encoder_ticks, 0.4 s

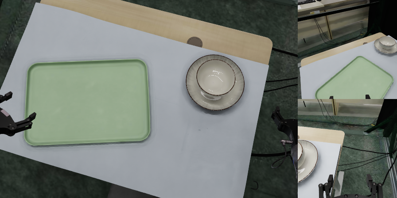R joints -13 12 -2 -106 9 38 3, 466 -230 128, 80 11 -59, 14 -99 1, 71. L joints 53 24 -57 -119 -23 24 -59, 262 429 262, 76 -31 -57, -40 -91 -3, 71. Camera 151 82 1076, 25 7 -96, 27 -96 0
1900,2190,2021,841,2156,2476,2078,71,2647,2316,1398,689,1792,2317,1380,71

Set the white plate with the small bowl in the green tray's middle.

1952,2163,2015,872,2183,2554,2082,20,2647,2316,1398,689,1792,2317,1380,71
